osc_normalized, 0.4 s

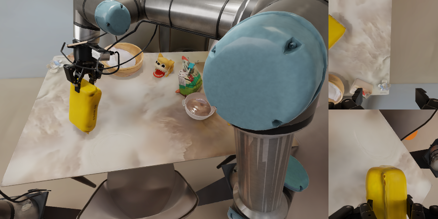R 384 187 220, -34 29 -89, -64 63 45, 52. L 375 479 421, 45 1 -89, 1 100 2, 88. Camera -50 -17 661, 56 -15 -81, -16 -98 8

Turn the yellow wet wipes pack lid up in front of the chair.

[-0.341, -0.243, 0.079, -0.506, -0.323, -0.395, 0.73, 0.000, 0.000, 0.000, 0.000, 0.000, 0.000, -1.00]
